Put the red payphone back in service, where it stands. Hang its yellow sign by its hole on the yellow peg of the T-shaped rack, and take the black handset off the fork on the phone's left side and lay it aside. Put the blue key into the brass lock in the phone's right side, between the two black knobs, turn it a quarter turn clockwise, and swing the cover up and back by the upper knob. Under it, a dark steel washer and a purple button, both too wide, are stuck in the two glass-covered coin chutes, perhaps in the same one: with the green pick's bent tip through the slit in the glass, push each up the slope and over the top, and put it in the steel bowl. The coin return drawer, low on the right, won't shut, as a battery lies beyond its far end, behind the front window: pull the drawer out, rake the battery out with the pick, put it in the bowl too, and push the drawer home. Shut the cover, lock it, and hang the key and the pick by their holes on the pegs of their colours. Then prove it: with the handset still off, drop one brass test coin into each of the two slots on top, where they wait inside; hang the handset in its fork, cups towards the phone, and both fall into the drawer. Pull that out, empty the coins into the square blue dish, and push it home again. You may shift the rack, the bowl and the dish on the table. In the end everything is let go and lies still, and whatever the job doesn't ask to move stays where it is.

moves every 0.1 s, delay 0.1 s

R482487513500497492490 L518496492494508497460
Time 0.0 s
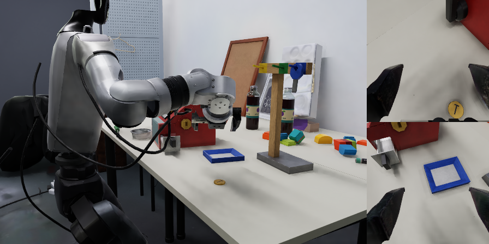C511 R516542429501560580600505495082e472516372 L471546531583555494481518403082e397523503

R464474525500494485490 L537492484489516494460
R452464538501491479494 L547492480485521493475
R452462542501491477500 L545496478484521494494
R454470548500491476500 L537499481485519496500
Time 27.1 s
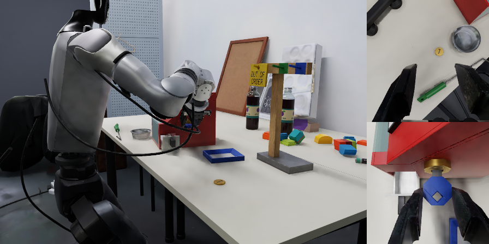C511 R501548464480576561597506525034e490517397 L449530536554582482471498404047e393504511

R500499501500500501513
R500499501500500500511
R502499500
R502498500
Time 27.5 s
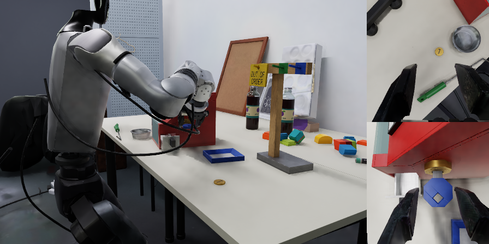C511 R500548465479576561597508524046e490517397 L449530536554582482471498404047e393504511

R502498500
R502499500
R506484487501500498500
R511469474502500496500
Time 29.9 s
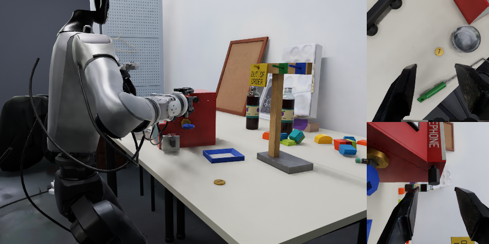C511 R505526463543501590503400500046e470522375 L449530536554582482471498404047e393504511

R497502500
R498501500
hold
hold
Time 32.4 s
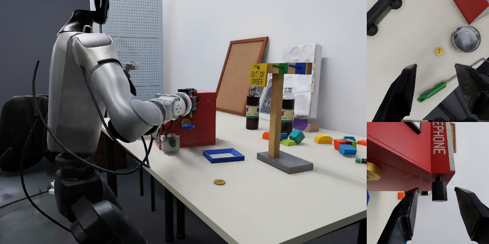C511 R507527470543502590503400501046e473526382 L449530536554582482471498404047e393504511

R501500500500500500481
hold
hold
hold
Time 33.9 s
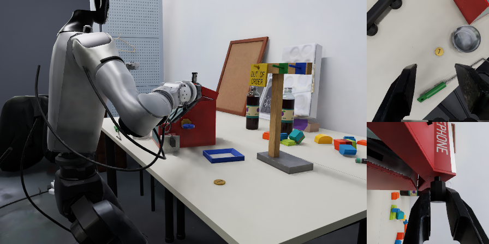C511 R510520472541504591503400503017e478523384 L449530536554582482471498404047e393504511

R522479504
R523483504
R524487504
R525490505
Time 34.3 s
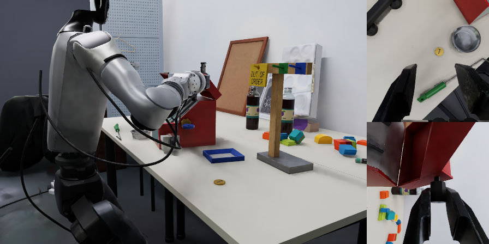C511 R517513473542502591502400501017e482521386 L449530536554582482471498404047e393504511

R526493505
R526497505
R526500505
R526504505
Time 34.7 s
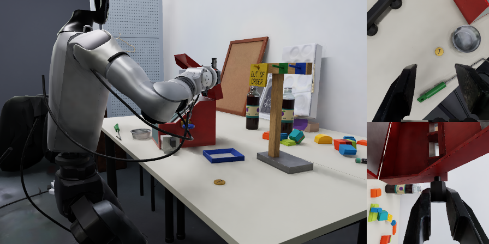C511 R526509476542501591501400501017e487518390 L449530536554582482471498404047e393504511

R524506504
R517507503
R514508502
R513508501
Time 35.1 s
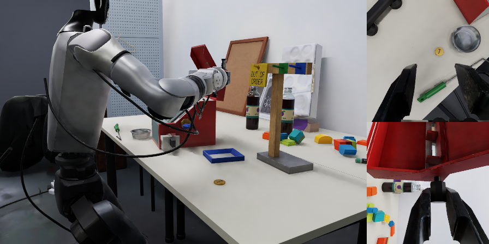C511 R532510478542500591501400500017e489516394 L449530536554582482471498404047e393504511

R512509501
R510508501
R509509501
R509509500
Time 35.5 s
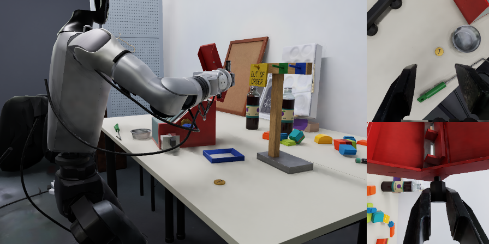C511 R536511479542500591501400500017e490516396 L449530536554582482471498404047e393504511

R509510500
R507509500
R505507499
R503506499
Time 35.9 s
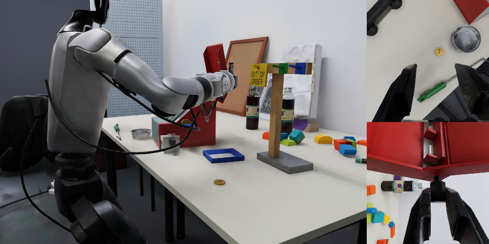C511 R538513479542500591501400499017e491515397 L449530536554582482471498404047e393504511

R502506499
R502506499
R502505499
R502505499
R502505499
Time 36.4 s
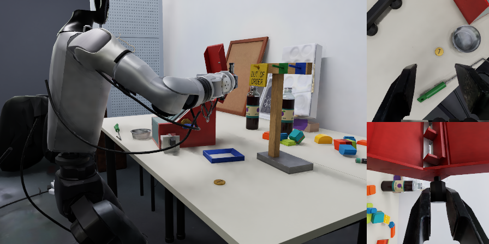C511 R538513479542500591501400499017e491515398 L449530536554582482471498404047e393504511

R502504499
R501504499499500501519 L476513499506509506480
R501504498499500501519 L452527499511519512480
R493503483500500502511 L439533500518527515489
R484499467501500502500 L440531501520530515500e472494475
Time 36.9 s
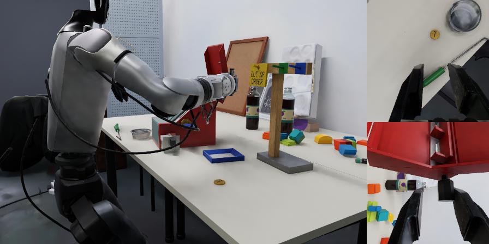C511 R538515478543502590503400501035e490516396 L437537535543588482460501408029e388505507

R473510466498499515500 L444531499521531517500e475489477
R466519475496497527500 L451530499521533517500
R462515483499496533500 L464527497521533517500
R463518482498496535500 L472526495520533518500
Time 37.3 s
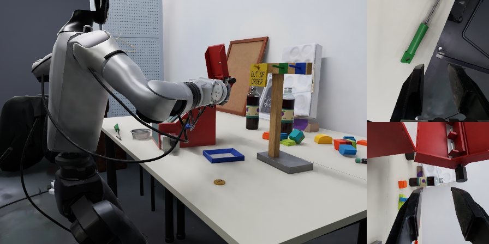C511 R529524466540518590526404507036e484516384 L418548535518598494428509431028e379502499

R464521482497497536500 L486522492519532520500e493485493
R465521482497497536500 L497519491519532520500e497484499
R464523482497497536500 L526513485513523514500
R464524481496497536500 L550509481508513507500
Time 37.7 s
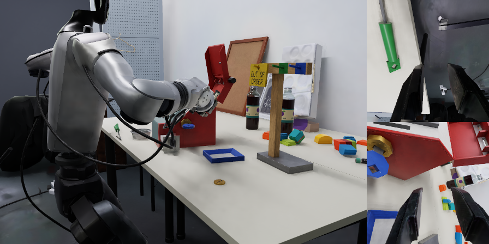C511 R515534459524538589565426514036e478515377 L414555532496599515406502466028e378499498

R464525481496497536500 L555505480503504503500
R465525481496497536500 L545505480500499504500
R466525481496497536500 L520506485498497504500e526489523
R467526480495498535500e489504495 L501507490497497504500e513485511
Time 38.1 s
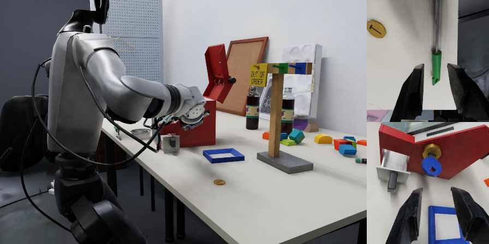C511 R502544452500550587590463521036e474514372 L435555528497597523403503476028e388500508

R470524482495498531500e490506497 L493507493496497503500
R475521485496499527500 L500503497
R488510492498500515500 L499502498
R494505497499500508500 L499502499
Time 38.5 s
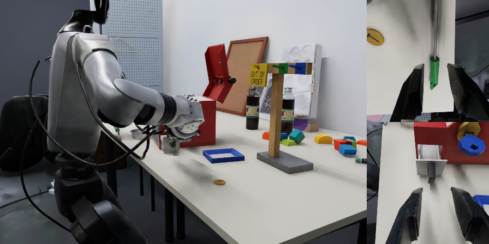C511 R492552446481551584597496524036e471515371 L434556526492598520404498474028e391497510

R497501499 L499502499
hold
hold
hold
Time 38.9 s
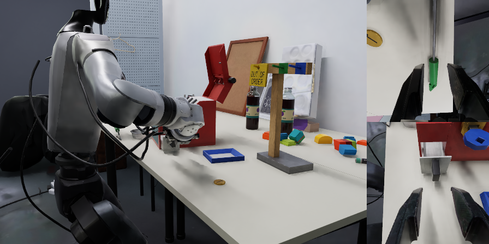C511 R491553445478551583597502524036e471516371 L433557525492598520404497473028e391497510

hold
R498504509501500500494 L500510501
R496507515501498500494 L500517502501499500500
R496509515 L498519502
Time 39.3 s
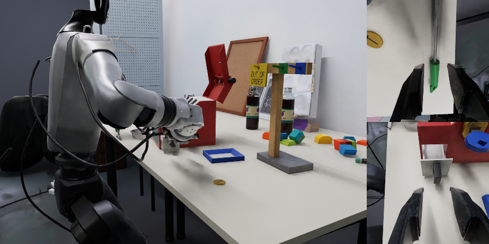C511 R490553447477549584597503525032e471517372 L434559525493598520404498473028e391498511

R497510511 L496516503
R497509510 L496513502
R498508510499499499500 L497511502
R498507508 L498509501
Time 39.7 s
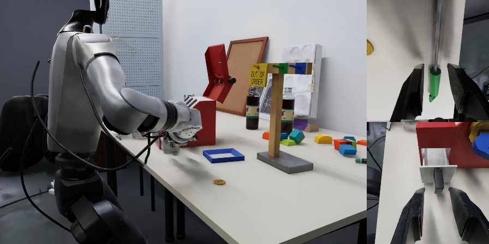C511 R489556451476549584596503526031e472520375 L434563526492598520404498472028e393499511

R499505505 L499506500
R499504504 L500502500
R499504506
R498504507
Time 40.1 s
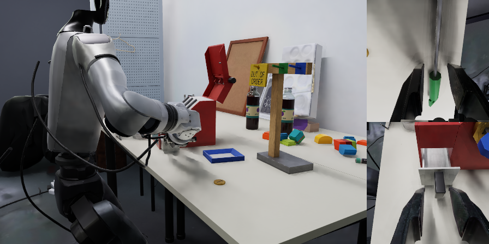C511 R488557454475549584596503527031e473521377 L433565527492598520404498472028e393501511

R498505506
R499503504
R500502502
hold
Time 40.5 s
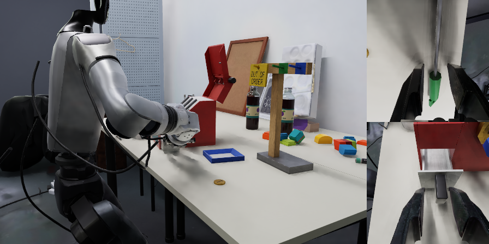C511 R488558455475549583596503527031e473522378 L433565527492598520404498472028e393501511

hold
hold
hold
hold
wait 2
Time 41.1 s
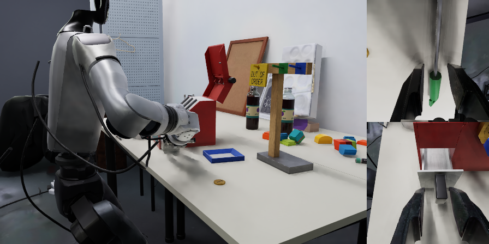C511 R488559456475550583596503527031e473522378 L433565527492598520404498472028e393501511

R500500501500499500470 L499501500500499500472
R500500501500499500470 L499501500500499500472
R500500500500500500484 L501501500500500499486
R499500499500500500489
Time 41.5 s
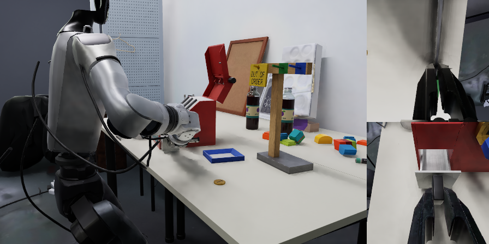C511 R488559456476550583596502527012e473523379 L433565527491597521404497472003e393501511

R499500499500500500489
R499500499500500500489
hold
hold
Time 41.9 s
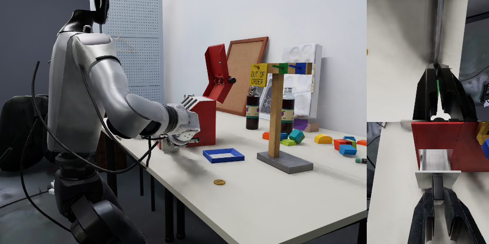C511 R488559456476549584596502527012e473522378 L433565527491597521404497472003e393501511

R505500485
R509499471
R512499462 L502482498498499499497
R513498461 L505463497496499498497
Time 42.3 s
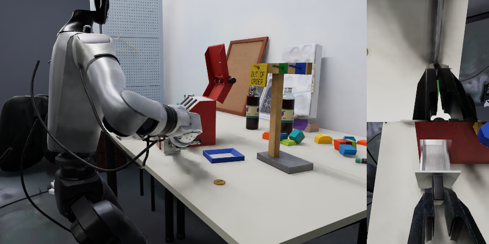C511 R490559450476550583596501527012e472520375 L433565527492597521404498472003e393500511

R513496461 L524453489485499494497
R513495461 L543453483476498488497
R518487463502507500490 L543457475469498487497
R522481465502513500490 L532462468466499488497e512485506
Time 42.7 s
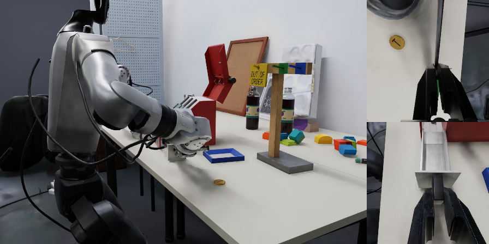C511 R493559437476551582596503526012e469516371 L440553524498600506404500470003e394496512

R532477465503523498490 L525463465465501487497e508485504
R537477465504528497490 L526460465465501485497
R540480463503531497490 L527459465466502483497
R542481463503531496490 L524459466467504483497
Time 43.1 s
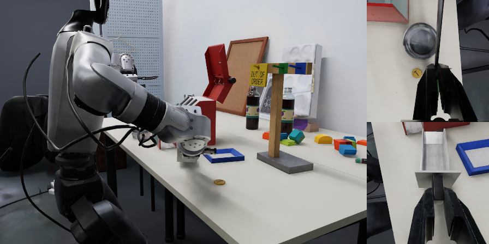C511 R501555420496552585600505501012e463508364 L451538511515591461405502470003e397493514

R543485461502532496490 L519461465467505484497e506494502
R543488459502532496490 L517461464466505484497e506494502
R542493457501532497490 L517460464466506484497
R542497455501533497490 L519458465466506482497
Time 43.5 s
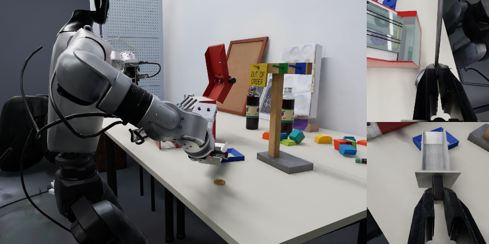C511 R511553408524552582595504469012e459504362 L456527500523570432404506473003e399492515

R539502454501532498490e492510501 L515460465466507484497
R537505454501531498490 L513461465467508485497
R531507460500527499490 L512461464468509486497
R526508465499522499490 L511460464468510486497e517524502
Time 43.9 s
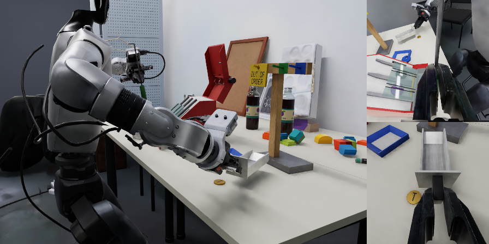C511 R524555392556551565575503434012e456508362 L463512487528526408405519476003e403501516

R516513477500514499490 L511459464468511487497e521526500
R509520486500508499490 L511459464468511487497
R503516492499503499490 L510459463467512489497
R501507494 L510459463468512490497
